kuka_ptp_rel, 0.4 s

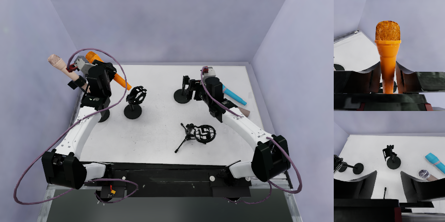R joints 24 80 58 -1 5 15, 398 -131 226, 87 30 -40, 24 -95 -21, 73. L joints -10 73 65 2 -28 -47, 433 285 351, 95 31 -11, 30 -67 68, 34. Camera -156 9 966, 50 0 -87, 0 -100 0

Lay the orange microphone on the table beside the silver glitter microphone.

R: PTP_REL {A1 -8.75, A2 -2.02, A3 -5.01, A4 7.53, A5 -21.26, A6 2.65}
R: GRIP(74.1)
L: PTP_REL {A1 -3.14, A2 0.58, A3 -2.60, A4 7.43, A5 10.07, A6 -1.29}
L: GRIP(0.0)
